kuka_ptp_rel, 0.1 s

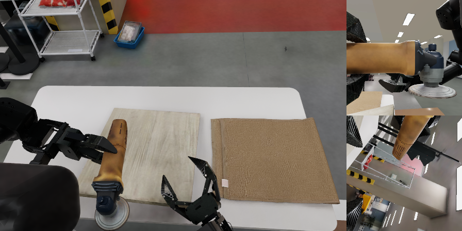R joints 38 -26 2 -112 3 -41 10, 332 -143 235, 79 59 19, 49 -78 40, 85. L joints -51 48 -63 -85 -47 -70 23, 323 1 282, -23 -97 2, -5 -1 -100, 50. Camera 17 -207 886, 59 10 -80, 7 -100 -7

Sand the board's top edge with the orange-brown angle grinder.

R: PTP_REL {A1 -2.15, A2 -0.44, A3 -0.03, A4 1.56, A5 2.21, A6 -2.10, A7 0.14}
R: GRIP(84.6)
L: GRIP(8.9)
